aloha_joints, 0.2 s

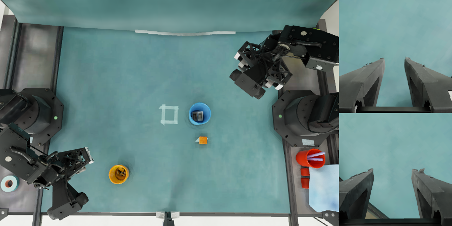R joints -27 -19 39 0 71 -77, 107 -256 155, -2 -1 -100, 65 76 -2, 40. L joints -41 -13 43 0 60 21, -164 281 105, 1 2 -100, -46 89 1, 21. Camera -146 3 788, 21 -1 -98, 1 -100 1
[-0.724, -0.221, 0.756, 0.002, 1.048, 0.363, 0.31, -0.470, -0.335, 0.685, 0.008, 1.237, -1.339, 0.61]

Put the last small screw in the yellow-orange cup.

[-0.949, -0.423, 0.964, -0.005, 1.047, 0.145, 0.33, -0.470, -0.335, 0.685, 0.008, 1.237, -1.339, 0.61]
